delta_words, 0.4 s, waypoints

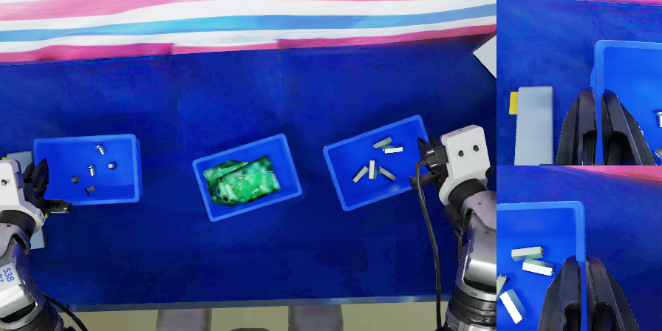R 256 792 7, -29 71 64, 94 9 33, 3. L -301 799 -27, 4 72 69, 99 -11 5, 3. Camera 877, 0 100 -3, 100 0 0

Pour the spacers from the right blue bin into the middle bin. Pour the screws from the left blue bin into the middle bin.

R left 20 up 40 away 30 tipaway 6 ccw 14 tipright 10 close 3 L near 1 tipaway 1 close 3
